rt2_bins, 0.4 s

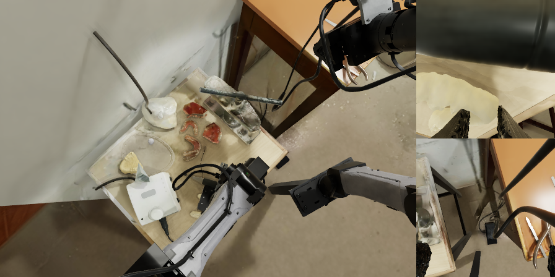R 282 -354 313, 49 -1 -87, 1 -100 2, 94. L 93 17 21, -12 35 -93, -73 -67 -15, 25. Camera 145 2 775, 17 -9 -98, -46 -89 0

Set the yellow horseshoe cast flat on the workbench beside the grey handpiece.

0 128 128 128 128 128 128 0 128 129 127 129 128 128 190
